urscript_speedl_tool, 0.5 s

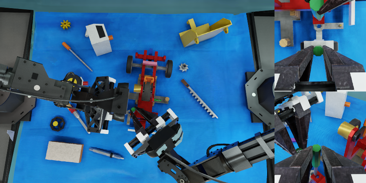R -2 521 65, -60 26 76, 79 0 62, 11. L -53 571 77, 50 87 -5, -11 1 -99, 12. Camera 657, 1 97 23, 100 -1 0

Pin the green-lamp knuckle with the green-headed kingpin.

speedl(in_tool([0.001, 0.000, 0.000, 0.00, 0.00, 0.00]), a=5) # right
rq_move(255) # right
speedl(in_tool([0.009, 0.000, 0.005, 0.00, 0.00, 0.00]), a=5) # left
rq_move(255) # left
